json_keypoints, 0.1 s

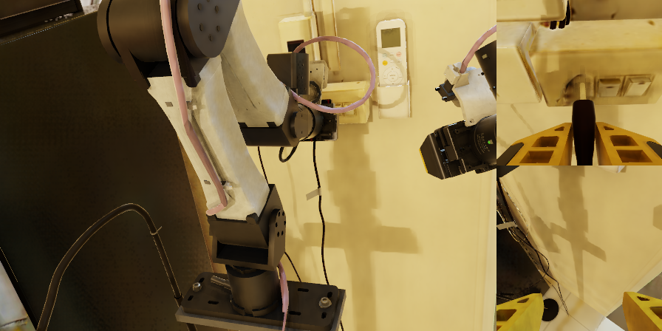R 221 -21 1372, 69 49 -53, 58 -82 0, 54. L 353 197 1374, 93 -2 -36, -2 -100 1, 15. Camera -403 -8 1687, 81 39 -44, 34 -92 -18
{"right": {"points": [138.3, -79.8, 1434.9, 200.1, 9.5, 1371.8, 242.7, -50.5, 1371.7]}, "left": {"points": [240.5, 198.6, 1416.9, 352.3, 178.9, 1374.1, 352.9, 214.1, 1373.8]}}

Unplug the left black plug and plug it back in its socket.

{"right": {"points": [138.3, -79.7, 1435.0, 199.9, 9.8, 1371.9, 242.9, -50.7, 1371.8]}, "left": {"points": [248.3, 198.5, 1426.8, 362.0, 186.7, 1388.8, 362.3, 206.7, 1388.8]}}
